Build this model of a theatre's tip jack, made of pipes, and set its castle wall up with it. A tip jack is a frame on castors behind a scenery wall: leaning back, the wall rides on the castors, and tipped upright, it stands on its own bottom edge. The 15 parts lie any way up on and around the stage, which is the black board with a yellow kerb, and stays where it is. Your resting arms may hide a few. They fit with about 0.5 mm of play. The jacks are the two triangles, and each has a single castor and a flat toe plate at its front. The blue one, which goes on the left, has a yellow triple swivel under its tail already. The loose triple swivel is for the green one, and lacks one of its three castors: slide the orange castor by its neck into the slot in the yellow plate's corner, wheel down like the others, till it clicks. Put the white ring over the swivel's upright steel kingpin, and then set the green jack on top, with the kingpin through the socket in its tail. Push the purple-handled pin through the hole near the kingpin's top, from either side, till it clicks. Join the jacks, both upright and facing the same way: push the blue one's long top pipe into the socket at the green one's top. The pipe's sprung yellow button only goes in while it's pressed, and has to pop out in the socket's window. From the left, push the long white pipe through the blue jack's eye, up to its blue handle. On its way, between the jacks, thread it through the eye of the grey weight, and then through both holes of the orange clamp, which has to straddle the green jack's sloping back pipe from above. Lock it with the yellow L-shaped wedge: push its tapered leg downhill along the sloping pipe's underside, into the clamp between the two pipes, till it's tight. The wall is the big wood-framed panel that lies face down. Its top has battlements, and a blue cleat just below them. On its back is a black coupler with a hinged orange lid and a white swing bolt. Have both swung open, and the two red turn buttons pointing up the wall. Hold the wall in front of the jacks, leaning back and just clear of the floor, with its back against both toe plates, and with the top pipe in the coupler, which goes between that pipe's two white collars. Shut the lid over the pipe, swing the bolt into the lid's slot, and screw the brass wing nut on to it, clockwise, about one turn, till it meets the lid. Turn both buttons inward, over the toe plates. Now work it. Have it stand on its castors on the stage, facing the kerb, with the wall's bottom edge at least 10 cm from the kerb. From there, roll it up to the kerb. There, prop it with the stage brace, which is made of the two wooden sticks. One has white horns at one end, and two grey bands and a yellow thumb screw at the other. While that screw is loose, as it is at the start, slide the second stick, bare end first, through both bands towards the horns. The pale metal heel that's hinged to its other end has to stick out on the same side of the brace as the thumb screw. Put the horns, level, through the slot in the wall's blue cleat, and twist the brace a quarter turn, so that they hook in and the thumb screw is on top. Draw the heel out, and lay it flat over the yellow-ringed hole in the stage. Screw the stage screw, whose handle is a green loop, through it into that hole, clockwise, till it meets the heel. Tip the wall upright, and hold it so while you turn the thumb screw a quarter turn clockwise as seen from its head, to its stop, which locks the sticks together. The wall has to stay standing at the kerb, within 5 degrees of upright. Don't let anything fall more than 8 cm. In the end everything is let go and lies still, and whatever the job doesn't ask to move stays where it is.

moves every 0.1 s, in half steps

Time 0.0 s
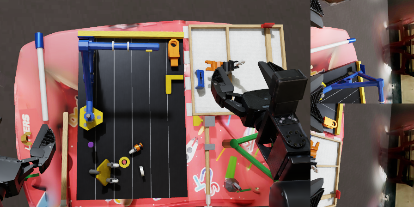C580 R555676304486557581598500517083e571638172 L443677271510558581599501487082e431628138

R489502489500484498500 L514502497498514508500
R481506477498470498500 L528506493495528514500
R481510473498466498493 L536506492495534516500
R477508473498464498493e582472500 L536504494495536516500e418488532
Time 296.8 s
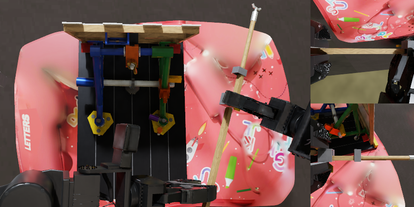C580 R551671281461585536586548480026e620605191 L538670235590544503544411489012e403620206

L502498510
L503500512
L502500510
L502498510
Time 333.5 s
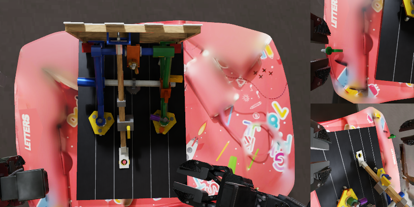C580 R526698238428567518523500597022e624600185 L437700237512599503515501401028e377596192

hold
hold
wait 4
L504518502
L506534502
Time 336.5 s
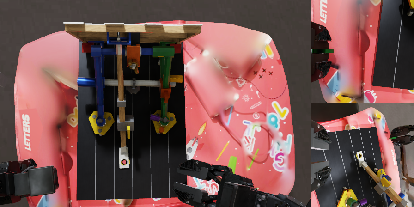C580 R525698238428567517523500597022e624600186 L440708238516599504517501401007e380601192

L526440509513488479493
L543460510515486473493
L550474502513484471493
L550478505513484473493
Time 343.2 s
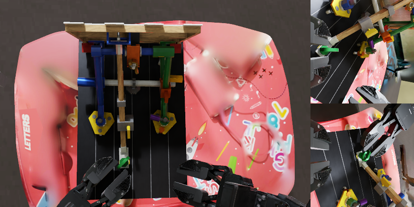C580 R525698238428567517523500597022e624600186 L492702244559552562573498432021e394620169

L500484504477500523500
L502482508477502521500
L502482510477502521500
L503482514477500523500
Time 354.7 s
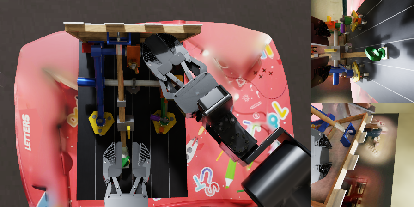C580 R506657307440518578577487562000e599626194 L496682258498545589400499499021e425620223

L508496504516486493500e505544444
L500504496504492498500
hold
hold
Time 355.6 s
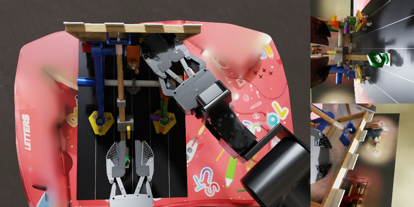C580 R505658309440520578577487562000e598626195 L497681259495541591400500494021e424626215

R499492526490502500500 L497494512496498498500
R499490528490502500500 L501492512494500498500
R501488530492500498500 L501492514
R501488530492500498500 L501490516496500498500e481504481
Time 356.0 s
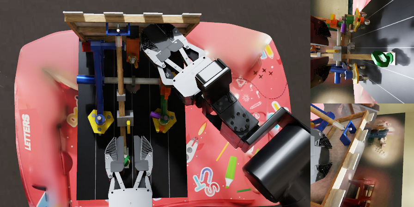C580 R505658313440527575577492563000e597625200 L496680261495544589400501494021e421625214

R502488532490502500500 L501490514e479508473
R502488532492502500500 L497492510496498498500
R504490534492502500500 L501492512496500500500
R504492534490502500500 L501492516496502500500
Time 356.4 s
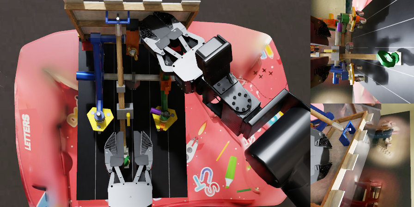C580 R504658318440533573577498564000e595625205 L496679263495547588400500494021e419626212

R504494532492502498500 L501490516496502498500e487502489
R503494530492502498500 L499490514e487506481
R505494522 L498494506
R507494516 L500494508496498500500
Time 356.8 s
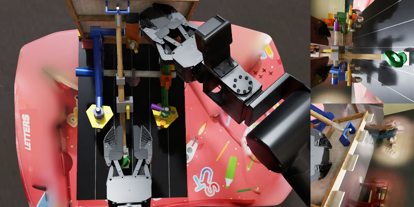C580 R504658321441538571577501564000e593624209 L496677266496548587400501494021e417626210

R506496510 L500494510
R506496510 L502492510e494504490
R506496508 L502492510498502498500e493504486
R506496508 L500496508494500498500
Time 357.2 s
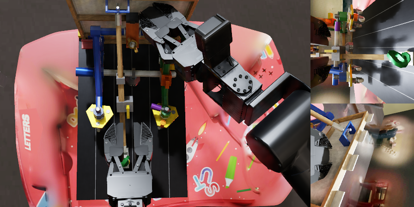C580 R504658322441538571577501564000e593624209 L496677268495551586400500494021e416626209

R506496508 L498494508
R506496508 L502494504
R506496508
R506496508
R504496508
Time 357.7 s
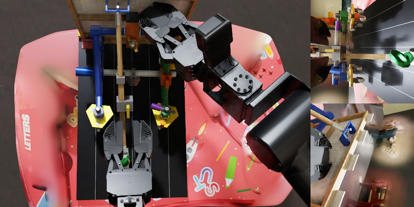C580 R504658322441537571577501564000e593624209 L496676268495552585400500494021e416626210

R504496506
R502496502
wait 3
L499508520
L500516538
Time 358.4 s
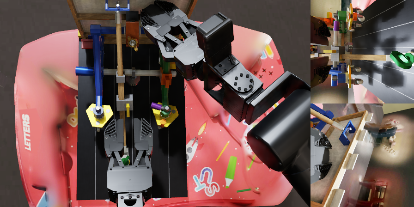C580 R504657323441537572578501563000e593624209 L496677271496552585400500494021e416626210

L496514538
L498512530
L499508516502500498478e500504492
L500502506502500498478e498506490
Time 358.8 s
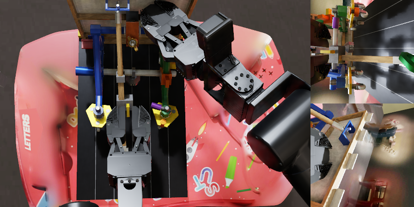C580 R504657323441537572578501563000e593624209 L496679276496551586400502494010e416625211

L498506496498500500486
L498506498498502502494
L498506498498500502494
L498506498500500500495
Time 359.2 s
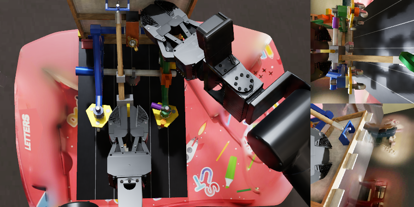C580 R504657323441537572578501563000e593624209 L496679276496551586400501494006e416625211

L498506498499512510495
L500506498497526522495
L500506498497530526495
L498506498499530524495
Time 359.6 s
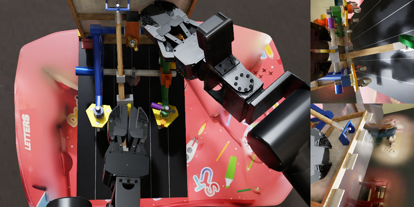C580 R504657323441537572578501563000e593624209 L496679276503552586401487511006e412621215

L498506498499530524495
L498506498497528524495
L498506498497528524495
L498504498497530526495
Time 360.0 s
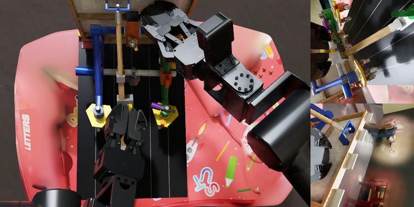C580 R504657323441537572578501563000e593624209 L496679276512554584410470531006e409615220

L498504498497530526495
L498506498497528524495e487474517
L496504498499528524495e489474517
L496504498499528524495
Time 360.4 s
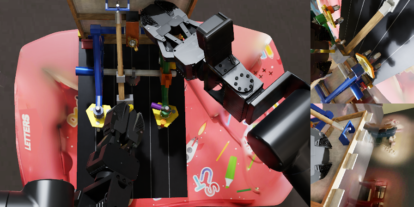C580 R504657323441537572578501563000e593624209 L496679276519557580425456549006e407609225

L496504498497530526495
L496504498497530526495
L496504498499528524495
L496504498499528524495
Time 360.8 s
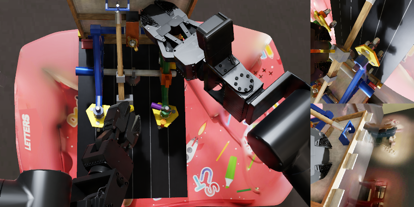C580 R504657323441537572578501563000e593624209 L497679276525562575446445564006e407602230

L496504498499528526495
L496504500499528526495
L496504500499530526494
L496504500499530526495
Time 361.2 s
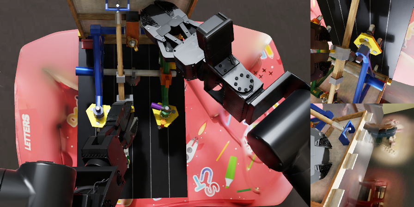C580 R504657323441537572578501563000e593624209 L497679275529567568472438573006e409594236

L496504500499528526495
L496504500499528526495
L496502500499528526495
L494502500499528526495
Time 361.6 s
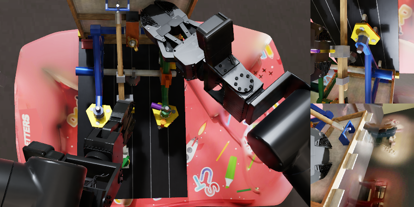C580 R504657323441537572578501563000e593624209 L497679275530573561499436577005e414586242

L494502500499530526495
L494502500499530526495
L494502502501516516515
L496502502502504504514
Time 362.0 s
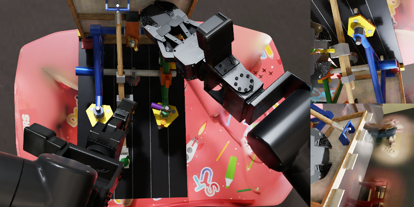C580 R504657323441537572578501563000e593624209 L497680275529577557519437576011e418579246

L496502500500500500511
L498502500500500500505
hold
hold
